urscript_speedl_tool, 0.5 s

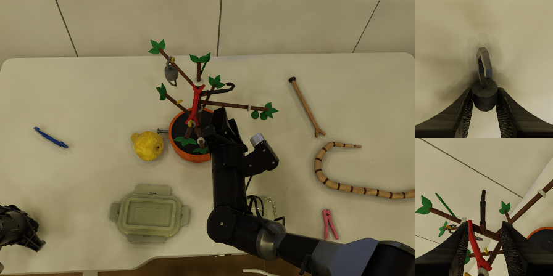R 52 627 405, -2 8 100, 51 86 -6, 35. L -374 835 263, -5 91 40, -80 -28 54, 24. Camera 855, 2 86 50, 100 -3 0

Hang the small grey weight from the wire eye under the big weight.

speedl(in_tool([0.000, 0.000, 0.000, 0.00, 0.00, 0.00]), a=5) # right
rq_move(169) # right
speedl(in_tool([-0.018, 0.023, -0.056, -0.01, -0.02, -0.01]), a=5) # left
rq_move(255) # left
